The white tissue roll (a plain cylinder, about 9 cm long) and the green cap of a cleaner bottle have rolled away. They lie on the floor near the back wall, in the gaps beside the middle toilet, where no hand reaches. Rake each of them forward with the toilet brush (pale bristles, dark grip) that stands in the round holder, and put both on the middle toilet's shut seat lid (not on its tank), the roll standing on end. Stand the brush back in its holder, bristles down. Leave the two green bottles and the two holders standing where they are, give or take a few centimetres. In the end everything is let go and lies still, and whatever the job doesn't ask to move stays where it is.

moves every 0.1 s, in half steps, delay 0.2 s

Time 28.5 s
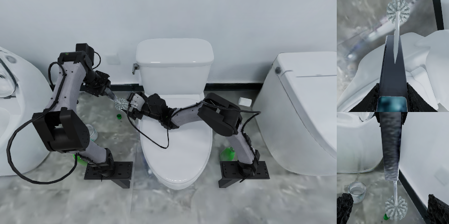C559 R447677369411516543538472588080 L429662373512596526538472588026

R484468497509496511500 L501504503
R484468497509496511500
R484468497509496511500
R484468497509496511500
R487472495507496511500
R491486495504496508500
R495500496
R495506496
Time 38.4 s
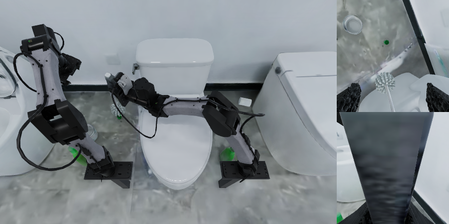C559 R437643371409504542542501591026 L394644382484590540540469586070

R642348475498512512490 L494494494
R655354479505516510490 L497544514493514508500
R664350484511518510490 L500592532490528511500
R676362497512524508490 L504634550487540514500
R685376504511528504490 L504640567492548516500
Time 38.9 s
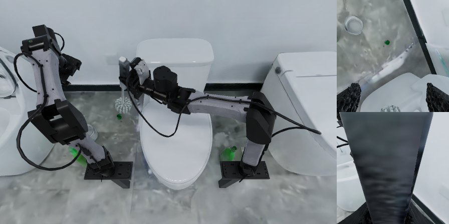C559 R463619364412501547547505588026 L395654382486592536546474585070

R688406512508532501490 L499634582498550518500
R690432519503536497490 L497634588502552520500
R691458528498542493490 L499636589502552520500
R689474533494544492490 L502636587502554520500
R689484533492546491490 L502636587502554520500
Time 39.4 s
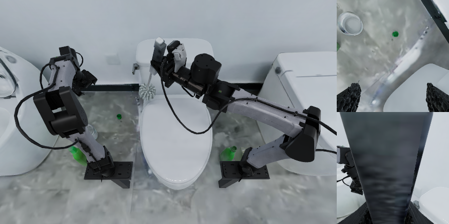C559 R496605369423501564564502577026 L398684392491595530570484570070

R690488531492546491490 L502638585500554519500
R688490526492544493490 L502638581500552519500
R686490524492544493490 L503640577500550519500
R683500522494542494490 L501638570500546517500
R676510518494540494490 L497634569503542516500
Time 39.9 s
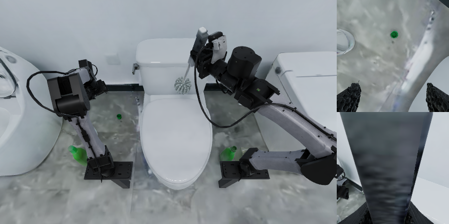C559 R528605379445508583584502555026 L400711403494596527587492548070

R666526515495538496490 L493628570506534515500
R655534511497534497490 L489620575510528514500
R642544511501532498490 L489618570513522513500
R635544513504532499490 L487620563513516511500
R626542514511530499490 L486622554512510508500
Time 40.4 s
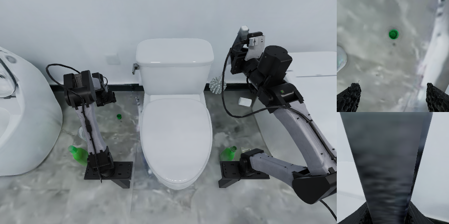C559 R568617389481519596598501519026 L402744411495597525595497530070

R623528519521530501490 L485624550512508508500
R620518526528530499490 L486624548512506508500
R615512535530530498490 L486624546512504508500
R606514553531528496490 L487626544511504506500
R601522569530524493490 L488628540511504506500
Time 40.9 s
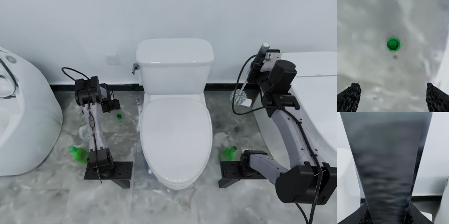C559 R594635394506524597600501494026 L401768415495596527596498528070

R590526584529520491490 L491586533509504505500
R584522594529518489490 L495542521507504504500
R570516604532514486490 L494506517505502504500
R564510611532512486490 L491492526507502504500
R563500619533512484490 L492494523507502504500
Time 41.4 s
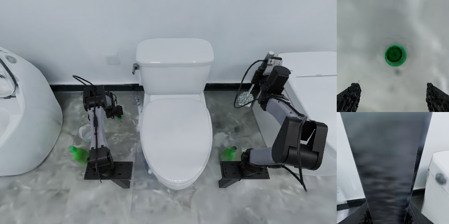C559 R611660411519527594598500480026 L400785417494596528596498527070

R564484628538512481490 L494496519505502504500
R567474631541512480490 L495498515505502504500
R568482629536514481490 L495498515505502504500
R568496627531514483490 L495498515505502504500
R568506627527514484490 L495498513
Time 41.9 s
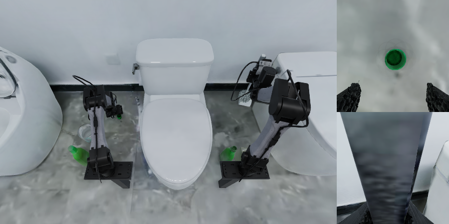C559 R621682437525523594597495475026 L400785418494595530596498527070

R569516619524514485490 L495498513
R570524611520514486490 L496498511
R570524592519512488490 L496498511
R569524577517512489490 L496500511
R569522558516512491490 L496500511
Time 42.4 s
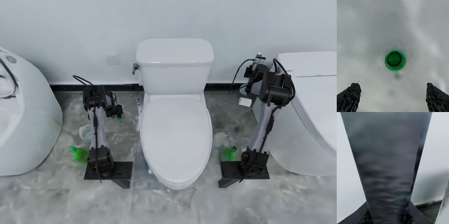C559 R630697459530518594595491471026 L400785418494595530596498527070

R566522548513510492490 L496500511
R564524543513510494490 L496498511
R564526543512510496490 L496500511
R561532544510508495490 L496500511
R562540542506508496490 L496500511
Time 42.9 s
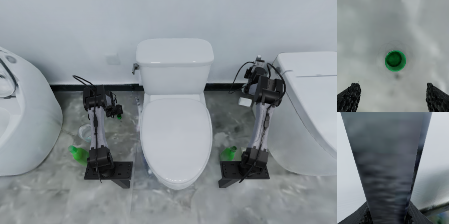C559 R640712469535513593594490466026 L400785419494595530596498527070

R548522527503506497490 L496500511
R533502514501506498490 L496500511
R521482505 L497500509
R516464508508504496490 L498502506
R516460510508502494490 L500504500
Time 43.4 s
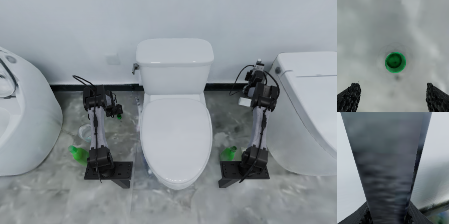C559 R645721472537515592593490465026 L399784420493595531596498527070

R516458510508502494490 L501506498
R516458510508502494490 L503506499
R516460510510504497490 L501506498
R516460510510504497490 L501506498
R516460510510502497490 L501506498
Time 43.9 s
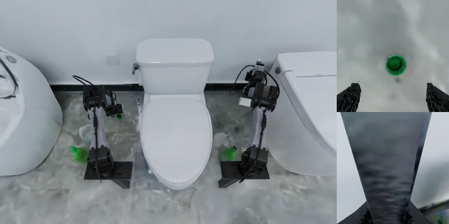C559 R645721472537515592593490465026 L399784420493595532596498527070

R516462508508504496490 L503506499
R516462508508504496490 L503506499
R516462508508504496490 L501506496
R516462508508504496490 L501506496
R516462508508504496490 L501508496
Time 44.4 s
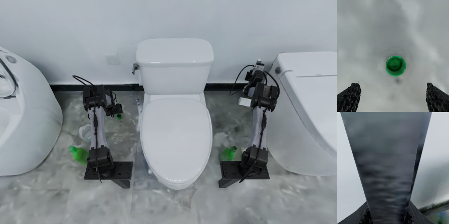C559 R645721473537515592593490464026 L399784421493594532596498527070

R516462508508504496490 L501508496
R514466507508502496490 L501508496
R511474504505502498490 L502508494
R510484501 L502508494
R509490499 L502506494
R506490500 L502506494
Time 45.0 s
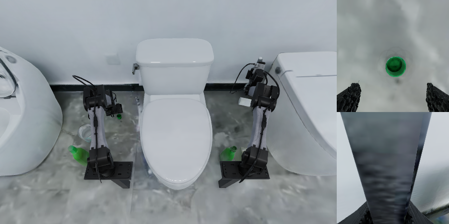C559 R646718474538512592593490463026 L399784421493594532596499527070

R506490500 L502506494
R506488500 L502506494
R506488500 L502506494
R506488500 L502506494
R506490500 L502506494
R506488500 L502506494
R506490500 L501504496
R506490500 L501502496
R506488500
R506490500
R510472495520498492490 L507532504490502499500
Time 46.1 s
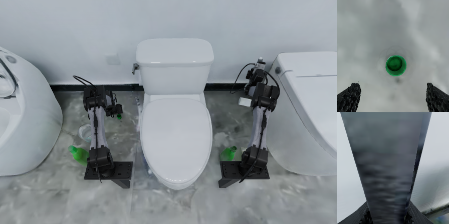C559 R646718474538512592592490463026 L399785421492594532596499527070

R515456488537494485490 L511564510482504496500
R517482487534496486490 L512586508480504495500
R516520484527496490490 L515594486477502494500
R506568489508496496490 L510578470477500494500
R492596497493494502490 L505558472481500494500
R487594502491492501490 L503536478485500495500
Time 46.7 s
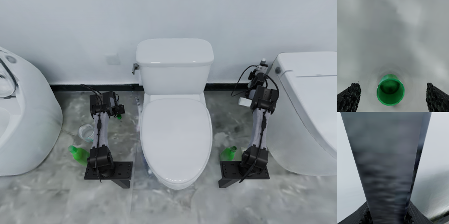C559 R651722471541500591591490459026 L400800425493596529597499525070

R486582504493492502490 L502524488489500496500
R484548497503492497490 L501512490491500497500
R480522489513492494490 L503506486491500497500
R477486480517492493490 L503502480489500496500
R475450474522492493490 L501500484491500497500
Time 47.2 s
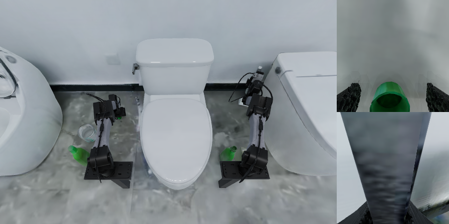C559 R651735470541503591591490460026 L400805425494596527597500524070

R476440452516498495490 L502498488492498497500
R478424440513504500490 L502498488492498497500
R471414442508504503490 L502498488492498497500
R462420445505502504490 L502498488492498497500
R465424442505502504490 L501498490494498498500
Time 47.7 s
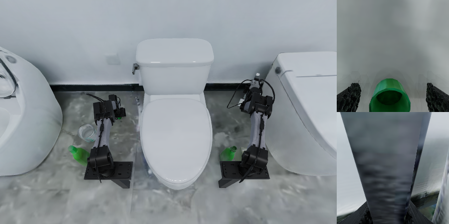C559 R647738458542506591591489459026 L400805425494596526597500524070

R465426442505502504490 L501498490494498498500
R470428439505502504490 L501498492
R473428438505502504490 L501498492494498498500
R473428438504502506490 L501498492494498498500
R473428438504504506490 L501498492
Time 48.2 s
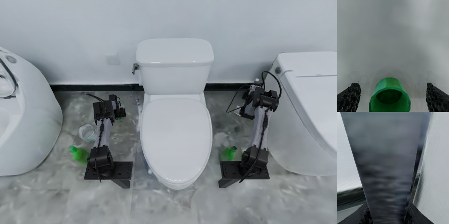C559 R641738440543519588590488459026 L400805424494597525597500524070

R473430444507504504490 L500498494
R471430448509502505490 L501498492
R473434457509502503490 L501498492
R477438462509502503490 L500498494
R479440468511502504490 L501500492
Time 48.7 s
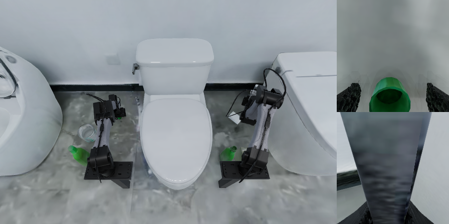C559 R637737427544528585590488458026 L400805424494597525597500524070

R479442469511502504490 L501500492
R487468483505500504490 L501498492
R494492498501500504490 L501498492
R497490508 L501500492
R497488508 L501500490
